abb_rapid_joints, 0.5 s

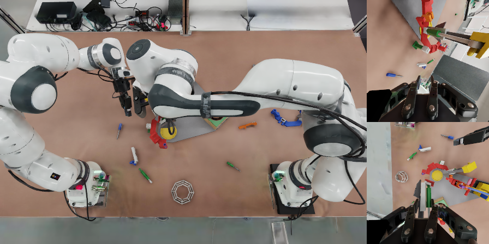R joints 53 26 23 -75 -7 87 -28, 209 68 344, -11 -18 -98, 97 20 -14, 36. L joints -23 19 4 -121 -26 88 45, 286 303 172, -81 -18 -55, -39 -53 75, 29. Camera -83 20 1058, 34 0 -94, 0 -100 0
T_ROB_R: MoveAbsJ [52.6,25.7,22.7,-74.5,-6.7,87.4,-27.7], vmax, fine, tool0;
T_ROB_R: g_MoveTo 36.3;
T_ROB_L: MoveAbsJ [-23.5,19.0,3.6,-120.7,-26.0,87.8,45.3], vmax, fine, tool0;
T_ROB_L: g_MoveTo 28.7;

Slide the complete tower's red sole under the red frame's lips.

T_ROB_R: MoveAbsJ [69.5,34.8,23.4,-69.1,-34.8,85.8,-48.5], vmax, fine, tool0;
T_ROB_R: g_MoveTo 0.0;
T_ROB_L: MoveAbsJ [-23.6,18.5,3.5,-121.3,-26.2,88.1,44.1], vmax, fine, tool0;
T_ROB_L: g_MoveTo 27.9;
